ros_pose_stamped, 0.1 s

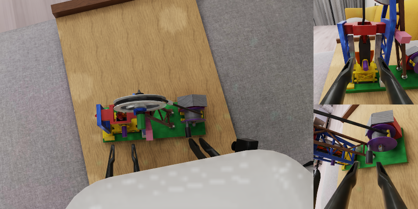R 204 -76 97, 80 35 -48, -6 -76 -65, 25. L 218 73 119, 98 -17 0, -17 -98 0, 33. Camera 163 17 781, 19 -4 -98, -20 -98 0
right_pose: {position: {x: 0.2040, y: -0.0760, z: 0.0967}, orientation: {x: -0.841, y: 0.179, z: -0.415, w: 0.297}}
right_gripper: {position: 0.0246}
left_pose: {position: {x: 0.2178, y: 0.0730, z: 0.1192}, orientation: {x: 0.706, y: -0.061, z: 0.703, w: 0.062}}
left_gripper: {position: 0.0335}

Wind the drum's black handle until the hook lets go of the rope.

right_pose: {position: {x: 0.2030, y: -0.0756, z: 0.0940}, orientation: {x: -0.845, y: 0.191, z: -0.406, w: 0.291}}
right_gripper: {position: 0.0256}
left_pose: {position: {x: 0.2179, y: 0.0730, z: 0.1194}, orientation: {x: 0.706, y: -0.061, z: 0.702, w: 0.061}}
left_gripper: {position: 0.0341}
